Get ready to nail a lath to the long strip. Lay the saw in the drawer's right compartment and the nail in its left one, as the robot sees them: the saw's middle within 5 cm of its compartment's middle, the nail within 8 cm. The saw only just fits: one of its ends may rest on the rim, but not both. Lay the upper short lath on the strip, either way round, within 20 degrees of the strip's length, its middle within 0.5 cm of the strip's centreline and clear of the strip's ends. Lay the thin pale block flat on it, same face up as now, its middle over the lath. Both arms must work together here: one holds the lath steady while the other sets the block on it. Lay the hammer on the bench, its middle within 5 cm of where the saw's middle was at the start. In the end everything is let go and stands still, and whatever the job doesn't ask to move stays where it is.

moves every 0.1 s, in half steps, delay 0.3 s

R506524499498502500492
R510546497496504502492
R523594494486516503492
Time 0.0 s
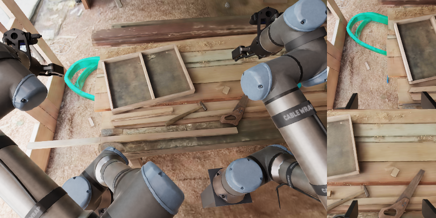C559 R574638389497589546600499508088 L392635372494587549600502509088

R533632491478528504490
R541668490467538505500
R547692488461546507500
R549706486457550506500
R552714485455552506500
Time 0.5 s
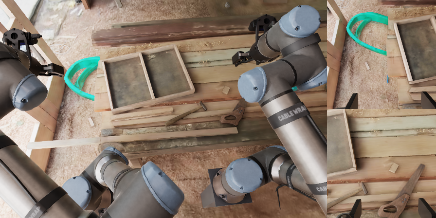C559 R576647389499591542600500503080 L392635372494587549600502509088

R552716483455554506500
R552718483455554506500
R552718481455554506500
R552718481455554508500
R548714482455552508500
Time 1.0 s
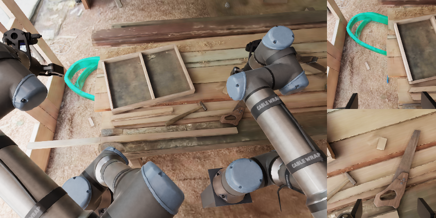C559 R583677387504598521597501477078 L392635372494587549600502509088

R544710484457550506500
R533684487467538505500
R523656490478526504500
R513608491486516503500
R507568495494508501500
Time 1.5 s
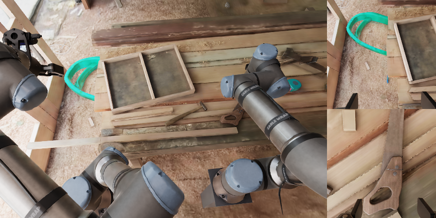C559 R590709385503600497588496452078 L392635372494587549600502509088

R504538496
R502520498
R502510498
R500504500
R500502500
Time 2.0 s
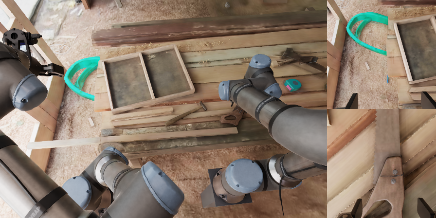C559 R592725384501599489583493445078 L392635372494587549600502509088

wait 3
R500516498
R502532496
R502552496
R502566496
R500564496
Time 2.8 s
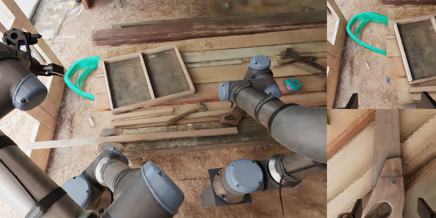C559 R593726384501599489583493445078 L392635372494587549600502509088

R500556498
R500540498
R500524498
R500514500
R500506500
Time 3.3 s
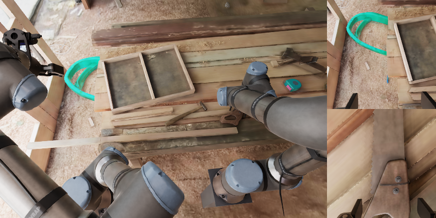C559 R593735383501599489583493445078 L392635372494587549600502509088

hold
hold
hold
hold
R500500500500500500460
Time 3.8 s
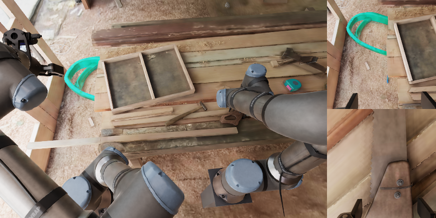C559 R593737383501599489583493445078 L392635372494587549600502509088

R500500500500500500460
R500500500500500500460
hold
R500500500500500500460
R500500500500500500460
R500486500500500500460
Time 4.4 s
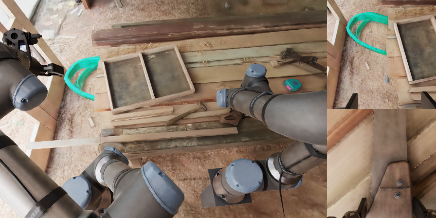C559 R593737383501599489583493445065 L392635372494587549600502509088

R500472500500500500460
R500436500
R500404502
R476376516504492500490
R455356530506486501490
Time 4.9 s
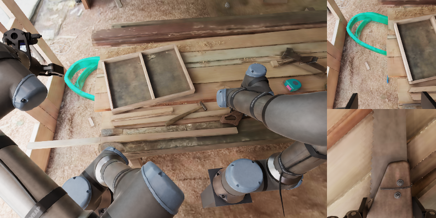C559 R593736383501599489583493445064 L392635372494587549600502509088

R415380555508478501490
R381410576508474501490
R355446591510472501490
R338472600510472503490
R330490605510470503490
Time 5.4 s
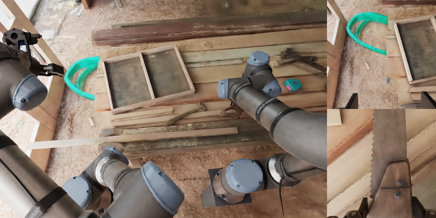C559 R588720386501600491586494449064 L392635372494587549600502509088

R324498609510470503490
R321502610510470503490
R319504610510470503490
R319504610510470503490
R321506610510470503490
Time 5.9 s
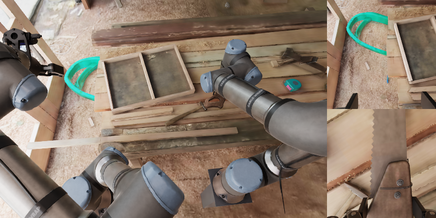C559 R565715401501600496593497462064 L392635372494587549600502509088

R321506612510470501490
R321506612510470501490
R321506612510470501490
R321506610512470503490
R326512607510472503490
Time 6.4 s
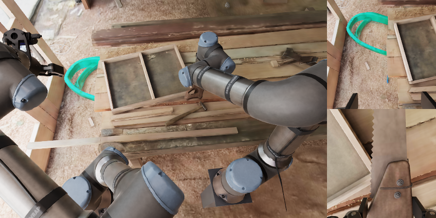C559 R539716418500600501597500477064 L392635372494587549600502509088

R332516603510476503490
R366532582506482501490
R400546561504488500490
R436540538502494500490
R464530521
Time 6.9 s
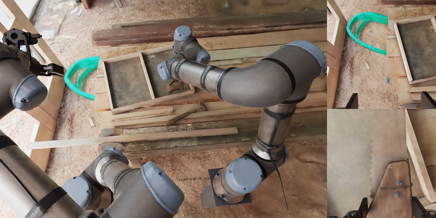C559 R513717434499600505600502492064 L392635372494587549600502509088

R481518510
R490508505
R494504503
R496500504
hold
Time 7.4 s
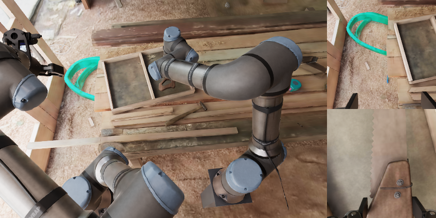C559 R503723440498600506600502495064 L392635372494587549600502509088

hold
hold
hold
hold
hold
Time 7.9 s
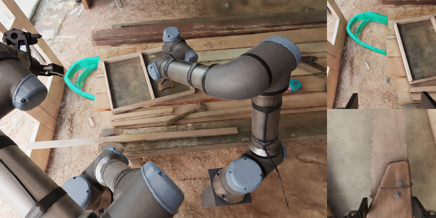C559 R503723440498600507600502495064 L392635372494587549600502509088

R502518498 L516514499500504500460
R502536498 L530530497498508502460
R502552498 L563560494493528505460
R502564498 L591584490487548509490
R502560498 L616608488483568513472
R502552498 L634624486479584514487
R502536498500500500516 L644634483476592516500
